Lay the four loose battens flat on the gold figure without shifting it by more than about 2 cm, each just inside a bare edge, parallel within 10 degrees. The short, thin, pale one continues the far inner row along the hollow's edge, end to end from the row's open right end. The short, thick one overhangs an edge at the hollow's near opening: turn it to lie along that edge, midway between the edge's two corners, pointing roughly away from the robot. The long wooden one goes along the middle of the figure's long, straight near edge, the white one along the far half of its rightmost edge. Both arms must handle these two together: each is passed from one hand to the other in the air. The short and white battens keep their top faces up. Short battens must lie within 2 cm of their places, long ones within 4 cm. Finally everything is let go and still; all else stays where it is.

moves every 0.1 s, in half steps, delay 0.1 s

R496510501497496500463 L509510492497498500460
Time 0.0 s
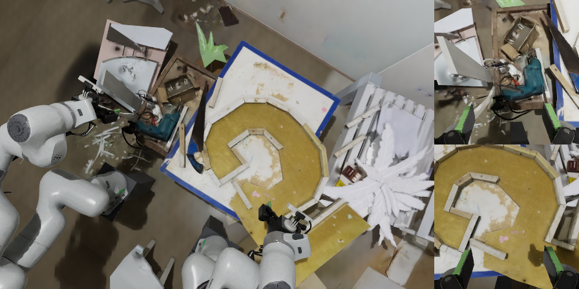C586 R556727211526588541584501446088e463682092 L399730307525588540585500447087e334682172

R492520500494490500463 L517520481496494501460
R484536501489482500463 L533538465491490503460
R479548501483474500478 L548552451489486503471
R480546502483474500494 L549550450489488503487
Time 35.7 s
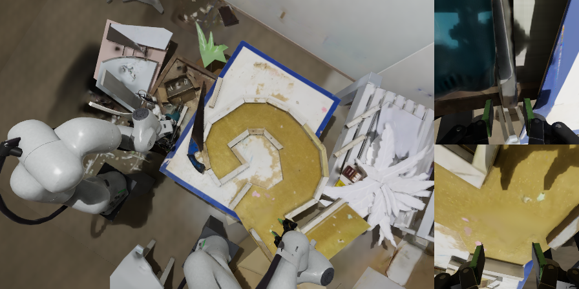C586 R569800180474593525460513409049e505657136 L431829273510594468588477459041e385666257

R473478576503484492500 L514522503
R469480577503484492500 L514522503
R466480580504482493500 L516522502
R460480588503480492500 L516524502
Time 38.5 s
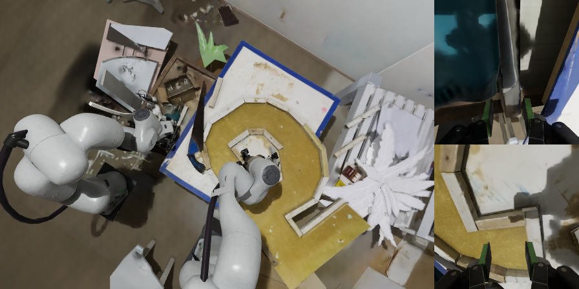C586 R531796258487598516543520412046e503659164 L431833273510594468588477459041e387669261

R477504575497478489500 L504522510
R477504577497478489500 L504520510
R477504580497478489500 L506520509
R474502589497476486500 L506518509
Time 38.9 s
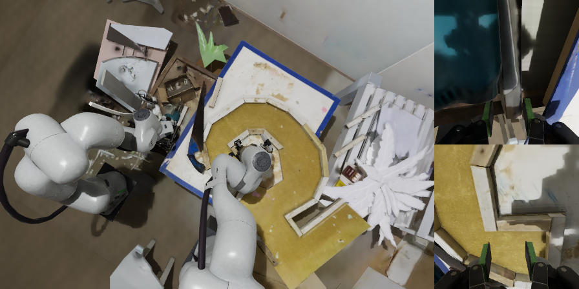C586 R526796269489598516555519418046e502662171 L431834273510594468588477460041e387669262

R479502576497480489500 L504518507e515514516
R476504579496480487500 L504516507
R476504582496480487500 L504512504
R472502589496478487500 L506506500
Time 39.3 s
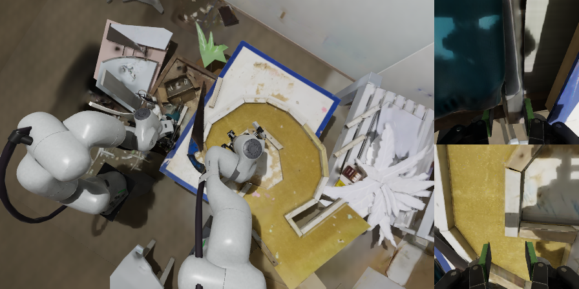C586 R520796280493598516565517426046e502664177 L431836274510594467588477459041e388670264

R477502575495482489500 L504502499
R476504576495482489500 L503496497
R476502579496480487500 L501494499
R473502587495478486500 L500494500
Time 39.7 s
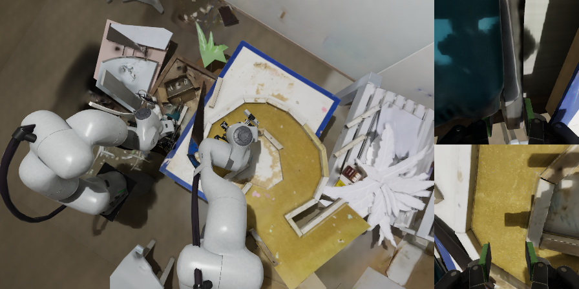C586 R514796291495599516574515434046e500668184 L431837274510594467588476459041e389671265

R479502573495482489500 L499494501
R480502577496480487500 L499494501
R480502580495478486500 L499494501
R477500589496476484500 L497494500
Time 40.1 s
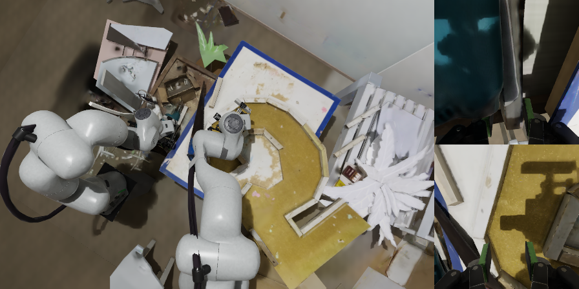C586 R509796302497599516581512443046e499672191 L431837274511594467588476459041e389671265

R482500576496480487500 L497494500
R482504579497478486500 L497494500
R482508582496476484500 L497494500
R480508589496474484500e498560561 L499496499
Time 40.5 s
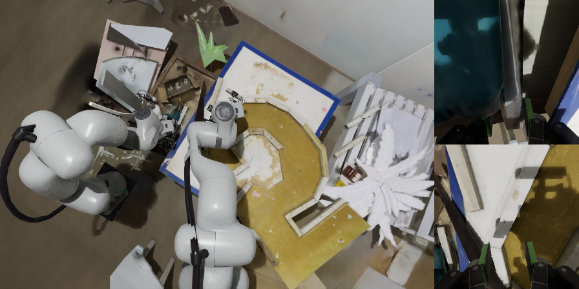C586 R503797313499599517587509452046e497678197 L432836274511594467588476459041e389671264

R486508578496480484500e499554554 L497498497
R489522578497482486500 L496498496
R493536576496484487500 L496498496
R494546578496484487500 L496498496
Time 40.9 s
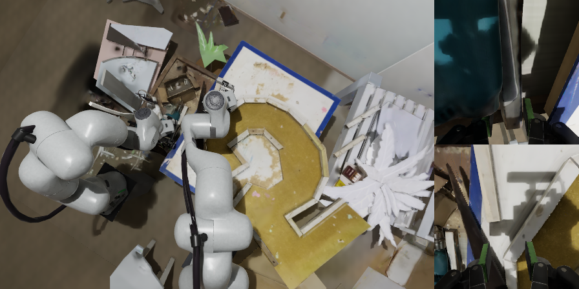C586 R497799323501598517592506462046e496685204 L432836274511594468588476459041e389671264

R499542568497488489500 L496498496
R503544558497492489500 L496500496
R506542547497494489500 L497500497
R508536537496496490500
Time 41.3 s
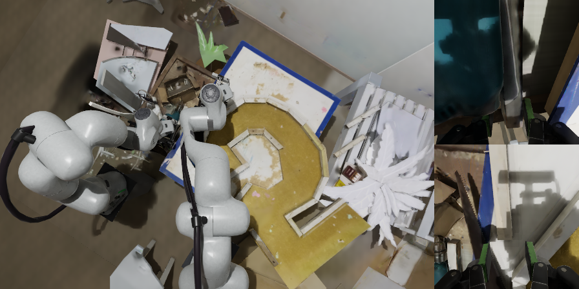C586 R494807331501598518594505466046e496693211 L431836274511594468588476459041e389671264

R511530531496496490500
R514524526496496490500
R515518521497498491500
R515514519497498491500
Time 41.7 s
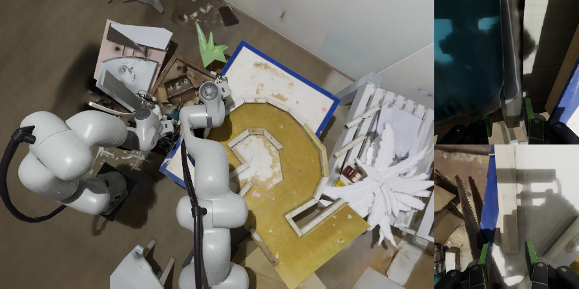C586 R493812334502598517594504468046e495699214 L431836274511594468588476459041e389671264

R515512516497498491500
R515512516497498491500
R512514516497498491500
R514510514497498491500
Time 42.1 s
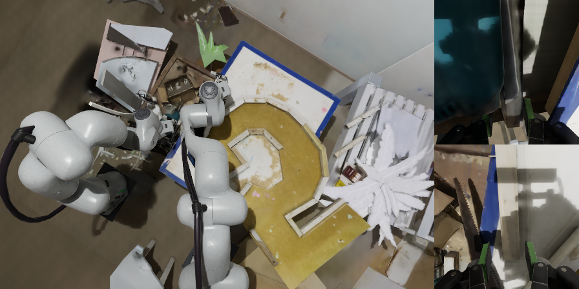C586 R493814335501598517595504468046e495701215 L431836274511594467588476459041e389671264

R514506512499498490500
R515500510499498490500
R515498510499498490500
R515496510499500490500
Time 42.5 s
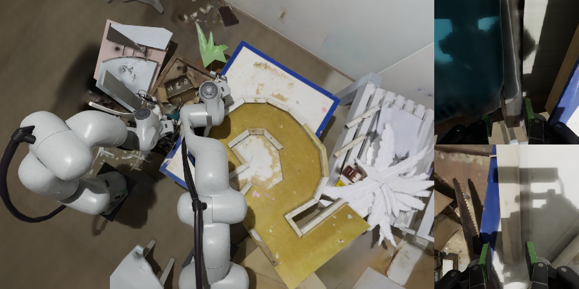C586 R493816335502598517595504468046e495703216 L431836274511594467588476459041e389671264

R517496509499500490500
R514498506497500491500
R511500503497502494500
R507500502
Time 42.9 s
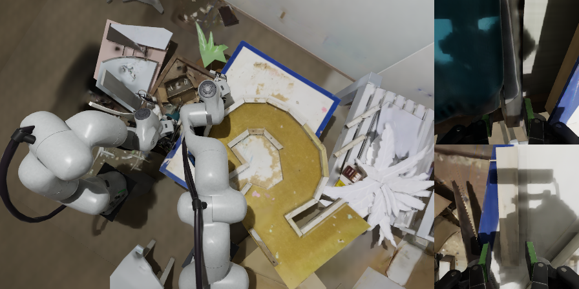C586 R494815336505598517595501470046e495703216 L431836274511594467588476459041e389671264

R504500501
hold
hold
hold
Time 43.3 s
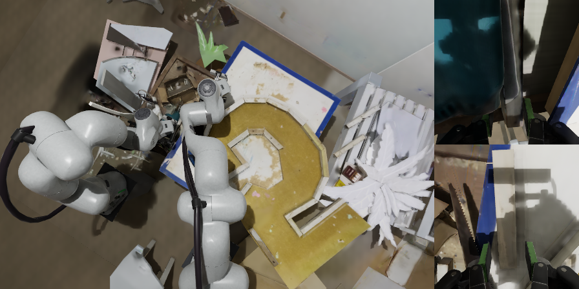C586 R495815337506598516595500469046e495704217 L431836274511594467588476459041e389671264

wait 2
R500510500
R500518500
R499526501
R499528504
R500526508
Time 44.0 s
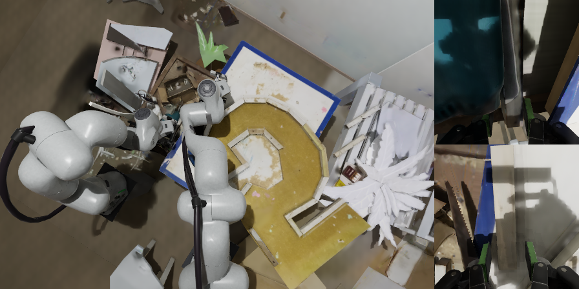C586 R495818336506599515595499469046e495706217 L431836274511594467588476459041e389671264

R500524511
R500516511
R500516511
R500516511
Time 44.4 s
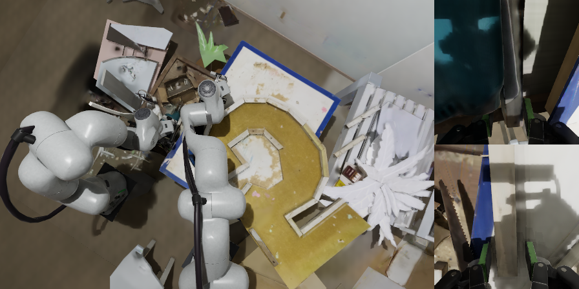C586 R495821336506599515595499468046e495708218 L431836274511594467588476459041e389671264

R500514511
R498510510
R498506510
R500504508
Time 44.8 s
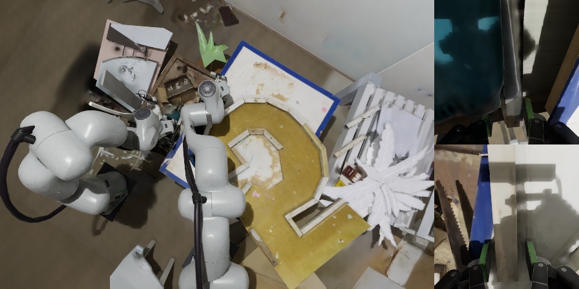C586 R495823336506599515595499469046e495709219 L431836274511594467588476459041e389671264

R500502508
R500502508
R500502506
hold
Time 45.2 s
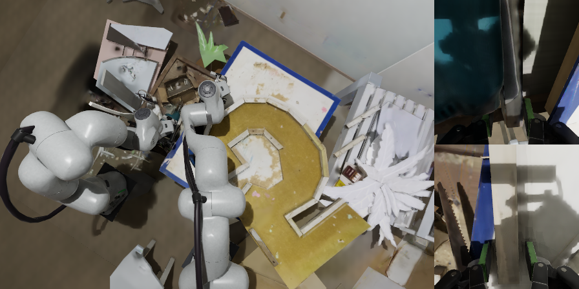C586 R495823337506599516595500469046e495709219 L431836274511594467588476459041e389671264

hold
hold
hold
R500498500500500500460 L500500500500500500460
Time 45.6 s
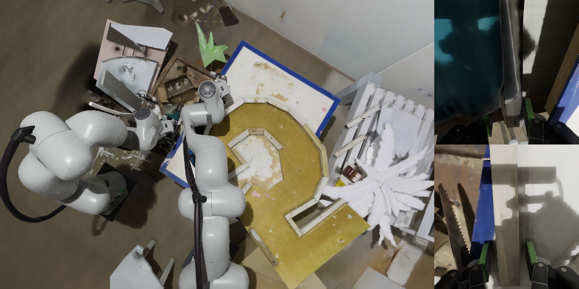C586 R495823337506598516595500469046e495709219 L431836274511594467588476459041e389671264

R500498500500500500460 L500500500500500500460
R500498500500500500460 L500500500500500500460
R500500500500500500470 L499496499500500500473
R499494496500500500473 L497498497500500500474
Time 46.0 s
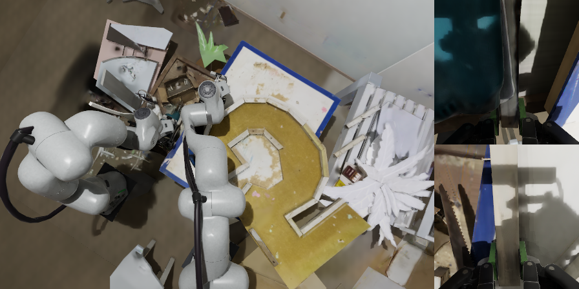C586 R495823338506598517595500469027e495709219 L431835274511594467588476459024e389670263

R499494496500500500473 L497500497500500500475
R499494496500500500473 L497500497500500500476
R499494496 L497500497500500500476
R499494496 L497500497
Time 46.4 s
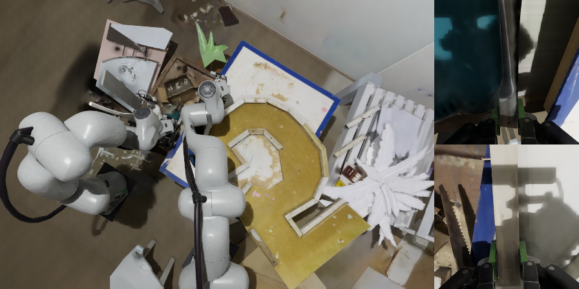C586 R495823338506598517595500469027e495709219 L431835274511594467588476459023e388670263

R500496494 L497500497
R500496494 L497500497
R500496494 L497500497
R500478494 L497490497
R500462494 L497480497
R500434494 L497468497
R500416489 L496460499
R500432483 L497464500
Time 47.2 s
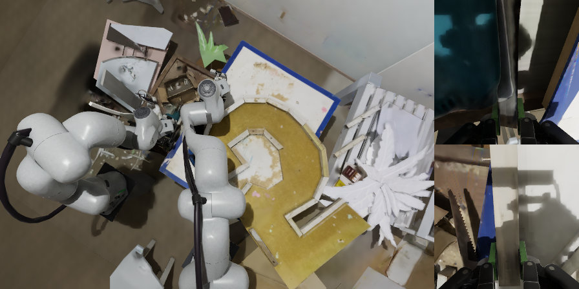C586 R495816340506598519595500469027e495706218 L431833274511593466588475459022e388669261

R500426480 L497462500
R499424479 L496460501
R499442479 L496466501
R508438470496496501490 L497464503
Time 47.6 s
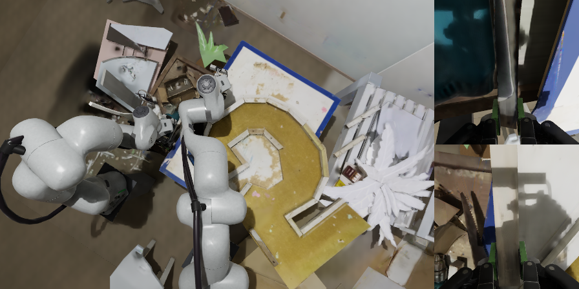C586 R495804340506598519595500468027e495700215 L431829273511593466587475459022e386666257

R516434459496494501490 L497460503
R516452459494494503490 L497468503
R534464443494492503490 L499460501
R548478429494488503490 L499452501
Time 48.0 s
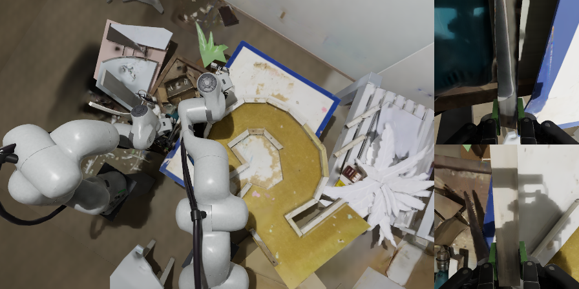C586 R498796337507598519595500468027e496694211 L431824274511593466588475459022e384664252

R557486418494486503490 L499444501
R561492413497486503490 L499434501
R558494410499486504490 L497426503
R554496409500486506490 L496420501
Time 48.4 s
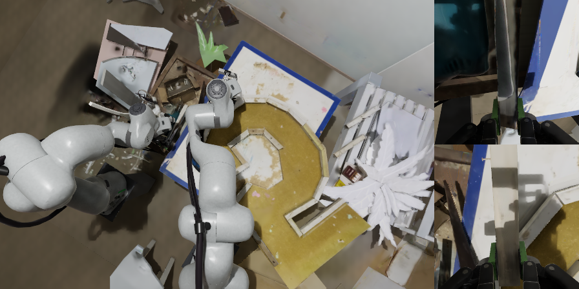C586 R509794327507598517596498472027e499686206 L432817273511593465588474459022e381661244

R538496424500486506490 L494434503
R535496424500486506490 L496434504
R538496424500486506490 L496434504
R542496420500486506490 L496430504
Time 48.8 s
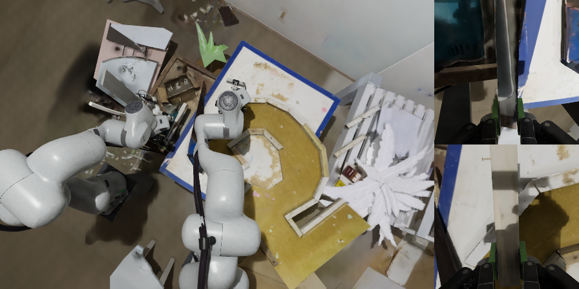C586 R517795317507598517597497477027e503680199 L432807273512593465588474460022e376658234

R535496433501488507490 L497440506
R537494431501488507490 L506446506506508503490
R538494430501488507490 L513450504508514503490
R542494426501488510490 L520450503510520504490
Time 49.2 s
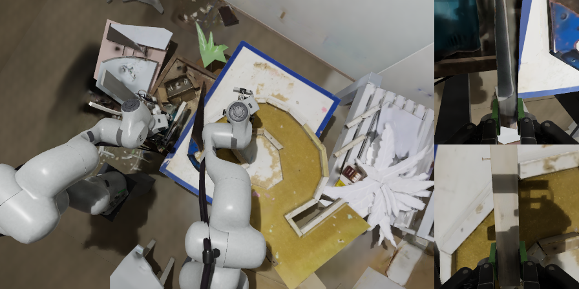C586 R526795308507598517598496481027e505675194 L432800272511593465587474458022e373657225

R531494437501490510490 L523458506508518503490
R535494436503488509490 L534464506508522503490
R537492434504488507490 L541474505508526503490
R542494429504488507490 L551480504508532503490
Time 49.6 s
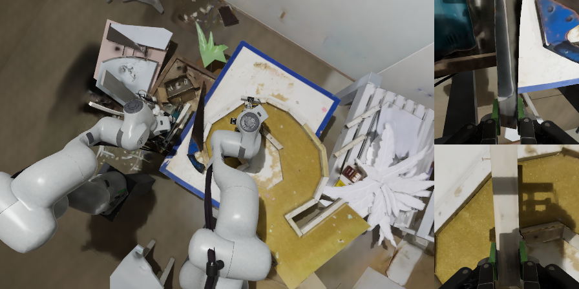C586 R534796298506598517599497485027e508672189 L434795271507594467583476449022e372657221

R532492438503490506490 L547484505508528503490
R535492438503490506490 L549488505507530502490
R536492437503488506490 L552494505507532502490
R542492431504486507490 L558498502507536502490
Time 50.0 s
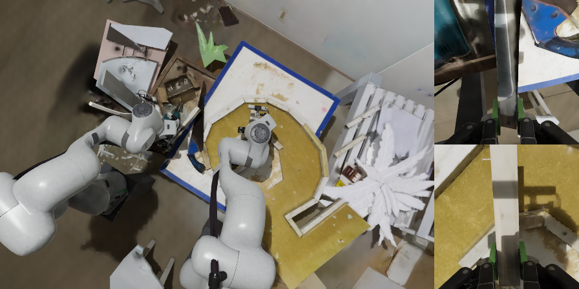C586 R542796289505598517599497489027e510669184 L439793270502596471576480438022e373657221

R534492443504490507490 L554500504503530500490
R538490441503490506490 L558502505503532500490
R539490440503488506490 L559504507503534500490
R544490436506488506490 L566504505504538499490
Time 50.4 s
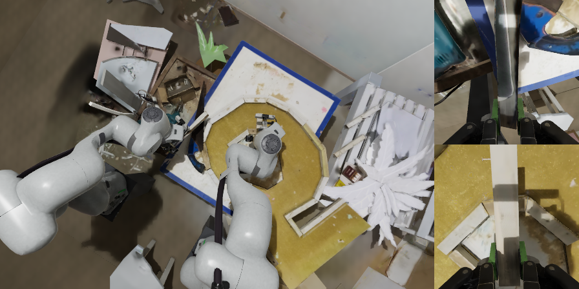C586 R551796280504599517600497493027e512667179 L444793269497597474567483428022e375657222

R535490447506490506490 L561504505501532499490
R538490444504490504490 L562504504503534497490
R538490441504488504490 L564506505504536499490
R545492437504488504490 L566504505504538499490
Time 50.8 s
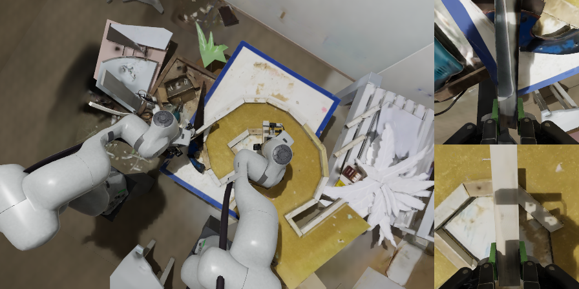C586 R559796271502599517600498498027e513665175 L449793268492597478556486419022e377657225

R538492447506490503490 L564504505503532497490
R541490444506490503490 L565504504503534497490
R542490443506490503490 L566506505503536497490
R549490436506488503490 L571506504504538499490
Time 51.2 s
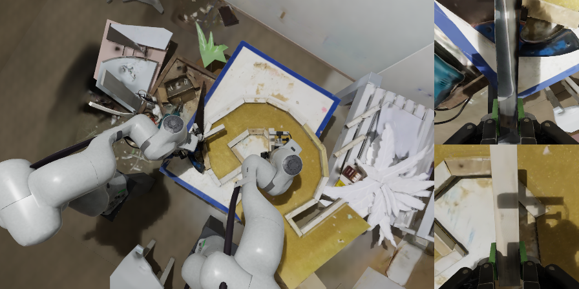C586 R566797262501599517600498502027e515664172 L454793267489598482544489411022e379658228

R542490448506490503490 L565506504503532497490
R545490446506490503490 L566506503501534499490
R546490444506490503490 L566506503501536499490
R551490437506490503490 L571504501503538497490
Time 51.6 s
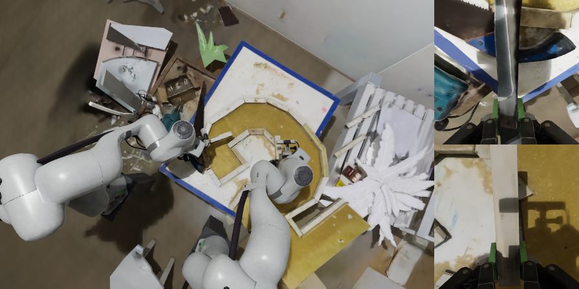C586 R575797253501598517600498506027e516663169 L460793266486598487531492405022e382659232

R539490448506490503490 L564504500501532499490
R539498448504490504490 L566504500501534499490
R541508447506490506490 L566504500501536499490
R545516443506488506490 L572504500503540500490
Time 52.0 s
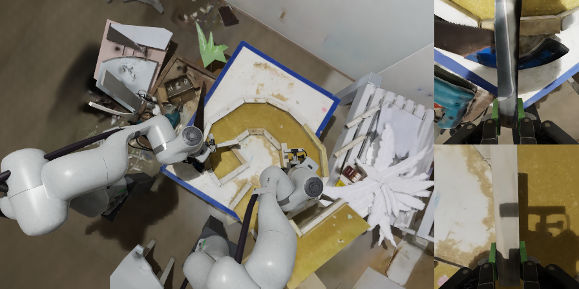C586 R583798244501598518600498510027e518663167 L465793265484598492517494402022e385659234

R535514455504490504490 L562504501501532499490
R523540475504494504490 L565506498500532500490
R509564494504496504490 L568506498501536499490
R504580504504496504490 L569506500503538500490
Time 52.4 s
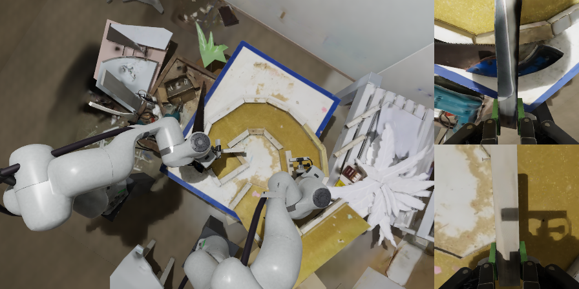C586 R588801236499598518599499512027e520664167 L471793264483598497503497400022e387661237

R506572509503496503490 L562506498500530500490
R504566513504496501490 L562506498500528500490
R507554519506496503490 L559506501500528500490
R507544521506498503490 L559506501500528500490
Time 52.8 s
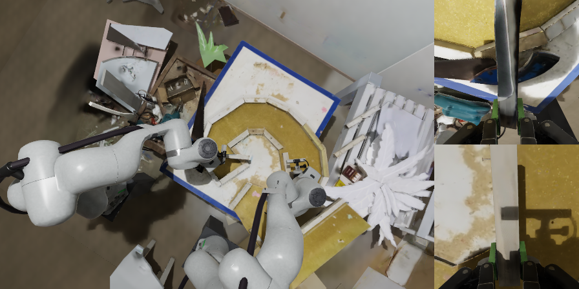C586 R587811235499599517599499513027e525667171 L476793263482598501490499400022e390662240

R508534520506498503490 L554506501500524500490
R509530524507498502490 L548508501500522500490
R511526528507498502490 L544508502500520500490
R511524528507498502490 L542508504499518499490
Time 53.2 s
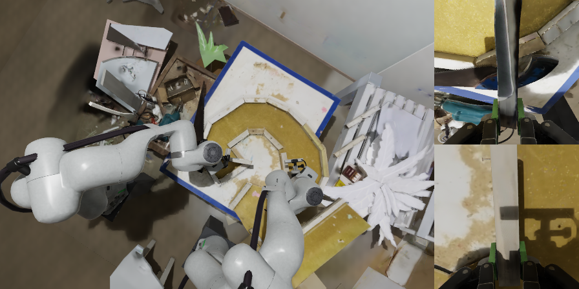C586 R587815236499599517599499513027e527669173 L479793262481598504482500402022e392663241

R509520527506498503490 L540506504499514499490
R509520527506498503490 L535506505499512499490
R511520528506498503490 L532506505499510499490
R511522528506498503490 L530506505499508499490
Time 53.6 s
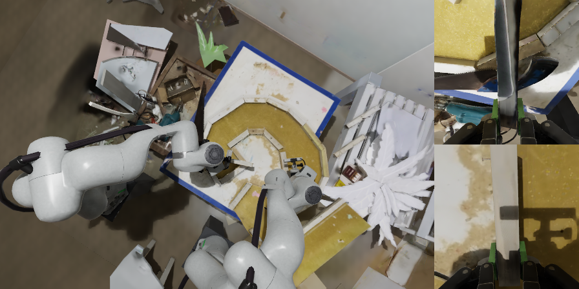C586 R587817237499599517599499513027e528670175 L480793262482598504480501402022e393664242

R509520527506498503490 L530506505499508499490
R509516524506498503490 L530506505499508499490
R510512521507500502490 L527508502497506500490
R510508521507500502490 L520508500
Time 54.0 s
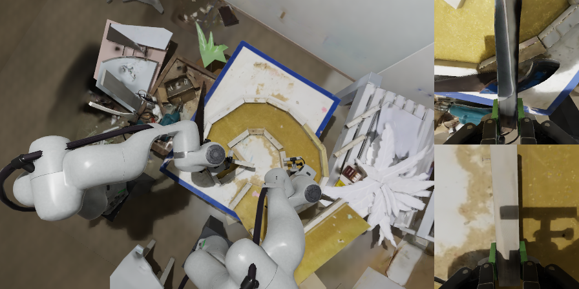C586 R587819238499599517599499514027e529671176 L483793263482598505477501403022e394664243

R508506520507498502490 L511506500
R508506517506498503490
R510508516
R508508511 L494494503
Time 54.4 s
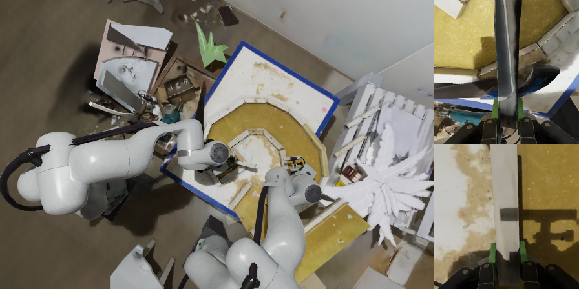C586 R588819239498598519599499514027e530672176 L485794263482598503477499403022e396666245

R504506507 L494494503
L494494503
L494494503
R496496499 L494494503
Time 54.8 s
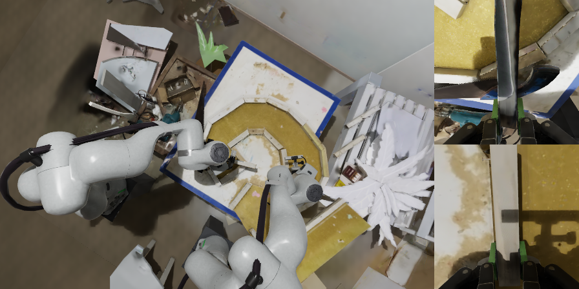C586 R589820240498598520599499514027e531673177 L485794263482598503477499403022e396666245

R497494497 L494494503
R497494497 L494494503
R497494497 L494496500
R497494497 L494498500
R497496497 L494500497
